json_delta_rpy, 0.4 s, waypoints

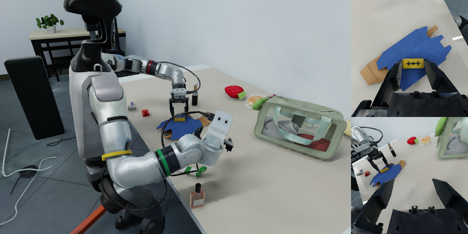R 294 -206 101, 64 70 -32, 65 -71 -25, 83. L 290 28 47, -22 -53 -82, -93 37 2, 45. Camera -60 -638 483, 38 77 -50, 90 -45 0

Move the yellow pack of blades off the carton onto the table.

{"right": {"position": {"x": 27.0, "y": 22.2, "z": 4.1}, "rotation": {"roll": -7.5, "pitch": 5.5, "yaw": -6.6}}, "left": {"position": {"x": 3.7, "y": 19.5, "z": 24.7}, "rotation": {"roll": 0.3, "pitch": -0.1, "yaw": 3.6}, "grip": 0.00}}
